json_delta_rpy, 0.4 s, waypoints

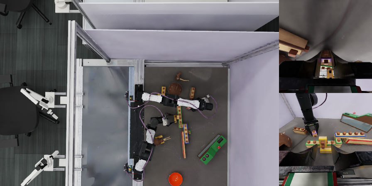R 292 126 89, 99 11 -1, 11 -99 0, 52. L 442 222 13, 0 -1 -100, 50 -87 0, 31. Camera 56 289 2009, -3 2 -100, 100 1 -3

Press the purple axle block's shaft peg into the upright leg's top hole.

{"right": {"position": {"x": -0.6, "y": 0.8, "z": 0.4}, "rotation": {"roll": -0.2, "pitch": -0.1, "yaw": 0.1}}, "left": {"position": {"x": -2.0, "y": 0.0, "z": 2.5}, "rotation": {"roll": 0.2, "pitch": 0.0, "yaw": 0.3}, "grip": 0.00}}
